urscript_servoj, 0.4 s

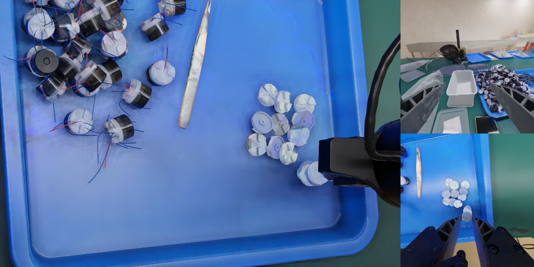R joints 28 -34 -83 -133 142 0 -38, 186 -244 55, 0 0 -100, -10 -100 0, 18. L joints 137 -66 -92 -135 -19 11 9, 360 208 197, 96 -10 -26, -11 -99 -2, 83. Camera 157 207 726, 8 -43 -90, -3 -90 43
servoj([0.4840, -0.6013, -1.4513, -2.3246, 2.4835, 0.0022, -0.6569]) # right
rq_move(199) # right
servoj([2.3886, -1.1436, -1.6040, -2.3508, -0.3329, 0.1918, 0.1624]) # left
rq_move(0) # left

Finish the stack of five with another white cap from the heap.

servoj([0.4028, -0.6151, -1.4186, -2.2965, 2.4630, -0.0379, -0.6469]) # right
rq_move(213) # right
